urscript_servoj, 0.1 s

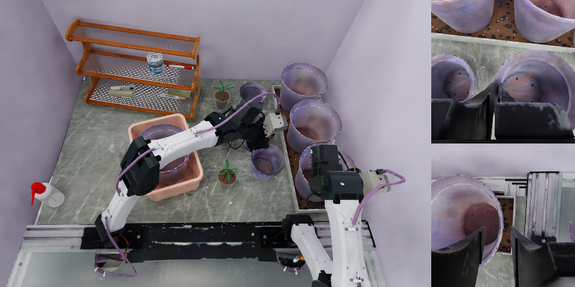R joints 0 41 59 -90 54 79, 92 -422 225, 17 -81 -57, -98 -9 -17, 34. L joints -58 126 114 -25 22 15, 279 -219 171, 10 -83 -55, -99 -13 1, 5. Camera -179 -3 950, 51 -4 -86, -1 -100 4
servoj([-0.0036, 0.7189, 1.0292, -1.5640, 0.9398, 1.3827]) # right
rq_move(157) # right
servoj([-1.0042, 2.1920, 1.9890, -0.4449, 0.3756, 0.2616]) # left
rq_move(240) # left

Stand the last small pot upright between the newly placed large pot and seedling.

rq_move(156) # right
servoj([-1.0277, 2.2309, 1.9265, -0.3761, 0.4324, 0.2316]) # left
rq_move(255) # left
